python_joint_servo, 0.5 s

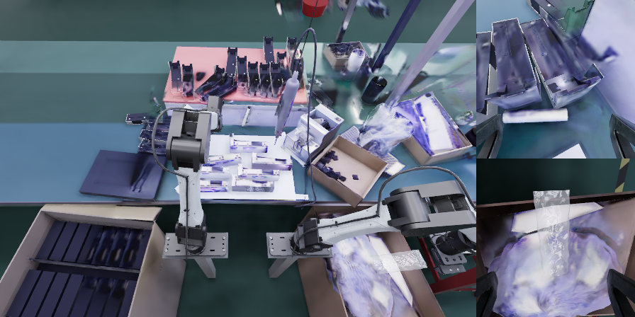R joints -94 125 89 -48 -1 -8, -24 -604 9, 1 -12 -99, -100 -8 0, 98. L joints -7 117 72 -19 -48 -58, 451 241 62, 38 70 -61, 88 -47 2, 94. Camera -197 44 843, 54 -2 -84, -1 -100 1
right.servo_j([-1.637, 2.180, 1.560, -0.830, -0.017, -0.142])
right.gripper.move(0.098)
left.servo_j([-0.122, 2.048, 1.263, -0.327, -0.830, -1.006])
left.gripper.move(0.094)

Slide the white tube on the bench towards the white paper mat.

left.servo_j([-0.135, 2.134, 1.329, -0.449, -0.951, -1.168])
left.gripper.move(0.095)
